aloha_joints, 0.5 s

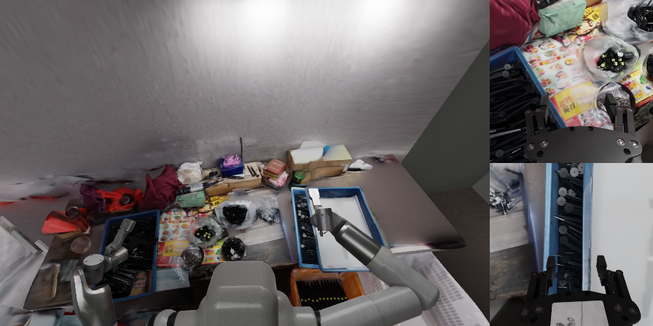R joints 100 74 -97 -118 144 44 -67, 440 -305 217, 48 -7 -88, 2 -100 8, 51. L joints 25 43 -54 -117 -18 58 -68, 357 426 238, 73 -33 -59, -37 -93 6, 70. Camera -93 -8 1206, 67 1 -74, -1 -100 -1
[0.445, 0.751, -0.948, -2.045, -0.311, 1.012, -1.189, 1.00, 1.743, 1.290, -1.690, -2.054, 2.518, 0.765, -1.173, 0.73]

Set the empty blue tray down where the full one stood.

[0.445, 0.751, -0.948, -2.045, -0.311, 1.012, -1.189, 1.00, 1.714, 1.325, -1.711, -2.035, 2.450, 0.769, -1.095, 0.75]
